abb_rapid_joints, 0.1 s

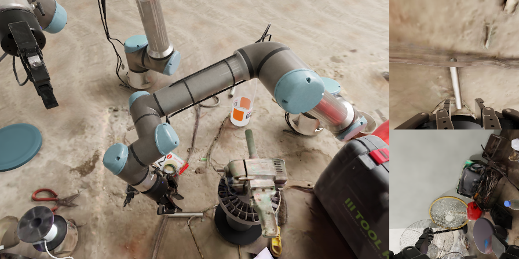R joints 84 -80 75 -138 -37 -127, 690 -135 605, 57 74 -37, -13 -36 -92, 88. L joints 42 -42 56 -77 -78 -157, 586 43 79, -15 47 -87, -96 -29 1, 38. Camera 926 230 943, -59 -23 -78, -36 93 0
T_ROB_R: MoveAbsJ [84.0,-79.5,74.8,-138.2,-37.3,-127.1], vmax, fine, tool0;
T_ROB_R: g_MoveTo 87.6;
T_ROB_L: MoveAbsJ [42.3,-42.2,56.4,-77.1,-78.3,-157.3], vmax, fine, tool0;
T_ROB_L: g_MoveTo 38.4;

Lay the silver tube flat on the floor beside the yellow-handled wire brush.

T_ROB_R: g_MoveTo 87.4;
T_ROB_L: MoveAbsJ [43.1,-38.5,54.3,-77.5,-79.2,-161.1], vmax, fine, tool0;
T_ROB_L: g_MoveTo 38.6;
